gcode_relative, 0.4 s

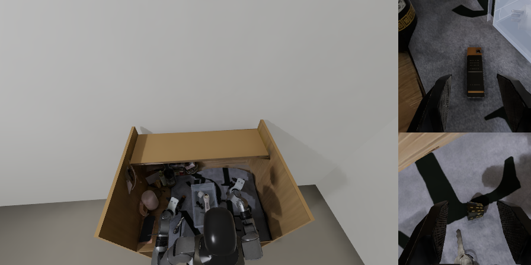R 393 -165 73, 77 -19 -61, -40 -89 -24, 47. L 268 221 66, 74 -31 -60, -42 -91 -5, 46. Camera -93 65 1111, 69 2 -72, 1 -100 -2

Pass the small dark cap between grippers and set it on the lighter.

T1 G91 G1 X0.4 Y-2.8 Z-1.1 A0.3 B0.1 C-1.2 S46.6
T2 G91 G1 X0.2 Y-0.2 Z-0.8 A0.2 B0.4 C0.0 S46.6
